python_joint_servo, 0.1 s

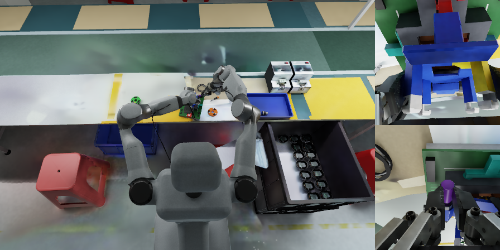R joints -141 -80 60 31 -90 8 66, 715 -90 68, 9 50 -86, -98 20 1, 13. L joints 142 75 -98 -77 35 -24 49, 670 -22 72, 54 -12 -83, 22 98 0, 76. Camera -160 26 1257, 47 -1 -88, -2 -100 0
right.servo_j([-2.462, -1.391, 1.048, 0.544, -1.565, 0.132, 1.149])
right.gripper.move(0.013)
left.servo_j([2.474, 1.309, -1.707, -1.348, 0.605, -0.425, 0.854])
left.gripper.move(0.076)

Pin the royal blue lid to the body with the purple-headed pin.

right.servo_j([-2.472, -1.393, 1.132, 0.550, -1.625, 0.162, 1.138])
right.gripper.move(0.000)
left.gripper.move(0.060)
